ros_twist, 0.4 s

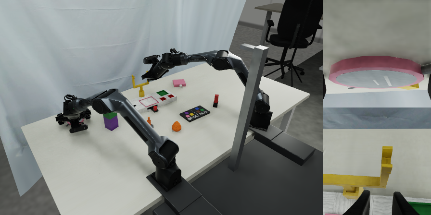R 527 0 144, 70 1 -72, 0 -100 -1, 21. L 581 437 16, 69 -17 -70, 24 97 0, 100. Camera -481 634 722, 69 -48 -54, -58 -82 0

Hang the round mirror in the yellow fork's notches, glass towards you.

right_twist: {linear: {x: 0.000, y: 0.000, z: -0.001}, angular: {x: 0.00, y: 0.00, z: 0.00}}
right_gripper: {position: 0.021}
left_twist: {linear: {x: 0.000, y: 0.001, z: 0.002}, angular: {x: 0.01, y: -0.01, z: -0.02}}
left_gripper: {position: 0.070}
